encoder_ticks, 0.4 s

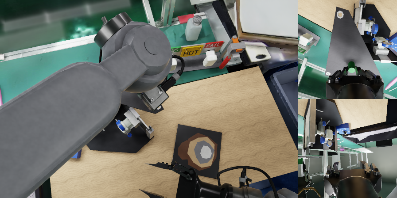R joints 26 30 -58 127 -99 13 23, 314 111 268, 0 97 -26, -100 0 0, 59. L joints 94 69 -62 -86 -32 3 73, 556 262 260, 23 34 -91, -85 53 -1, 21. Camera 363 114 768, 28 7 -96, 23 -97 0
2342,2392,1392,3494,926,2198,2311,59,3121,2833,1342,1071,1685,2087,2881,21

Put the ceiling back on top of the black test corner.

2342,2392,1392,3494,926,2198,2311,60,3011,2825,1392,929,1609,2225,2896,0
